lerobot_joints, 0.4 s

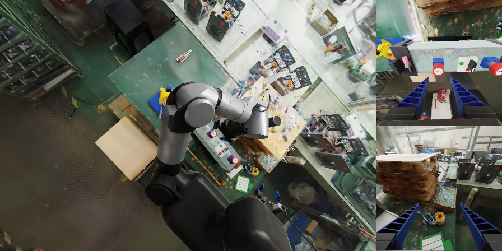R joints 42 -54 -8 -134 -22 1 -64, 339 -322 223, 93 25 -27, 26 -97 -2, 103. L joints 45 156 65 -106 134 76 42, 295 150 316, -16 2 -99, -9 -100 0, 58. Camera 75 312 1058, 18 -4 -98, 71 -68 16
{"right_j1.pos": 42.2, "right_j2.pos": -54.3, "right_j3.pos": -7.9, "right_j4.pos": -133.5, "right_j5.pos": -22.4, "right_j6.pos": 1.5, "right_j7.pos": -64.3, "right_grip.pos": 100, "left_j1.pos": 45.2, "left_j2.pos": 155.7, "left_j3.pos": 64.7, "left_j4.pos": -105.7, "left_j5.pos": 134.0, "left_j6.pos": 76.2, "left_j7.pos": 42.0, "left_grip.pos": 56}

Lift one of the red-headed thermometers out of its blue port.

{"right_j1.pos": 42.2, "right_j2.pos": -54.3, "right_j3.pos": -7.9, "right_j4.pos": -133.5, "right_j5.pos": -22.4, "right_j6.pos": 1.5, "right_j7.pos": -64.3, "right_grip.pos": 100, "left_j1.pos": 45.5, "left_j2.pos": 155.2, "left_j3.pos": 64.3, "left_j4.pos": -105.6, "left_j5.pos": 134.0, "left_j6.pos": 76.4, "left_j7.pos": 42.3, "left_grip.pos": 56}
